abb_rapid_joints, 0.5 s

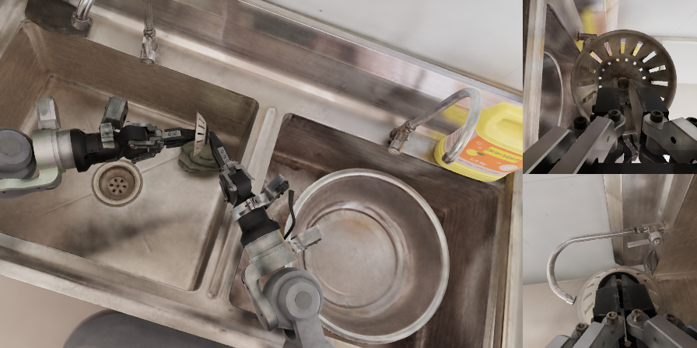R joints -72 70 3 118 103 -9 8, 438 78 125, 72 70 0, -1 0 -100, 6. L joints 49 -21 16 -107 -136 23 26, 431 105 125, 50 -87 -1, 3 0 100, 11. Camera 139 49 863, 34 -9 -94, 29 -94 19
T_ROB_R: MoveAbsJ [-71.9,70.4,2.8,118.0,102.9,-8.7,8.1], vmax, fine, tool0;
T_ROB_R: g_MoveTo 6.4;
T_ROB_L: MoveAbsJ [49.2,-20.6,16.3,-106.9,-136.0,23.3,25.6], vmax, fine, tool0;
T_ROB_L: g_MoveTo 11.1;

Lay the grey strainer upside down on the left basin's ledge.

T_ROB_R: MoveAbsJ [-71.9,70.4,2.8,118.1,102.9,-8.8,8.1], vmax, fine, tool0;
T_ROB_R: g_MoveTo 0.0;
T_ROB_L: MoveAbsJ [49.3,-20.8,16.4,-106.5,-135.5,23.4,26.2], vmax, fine, tool0;
T_ROB_L: g_MoveTo 27.7;
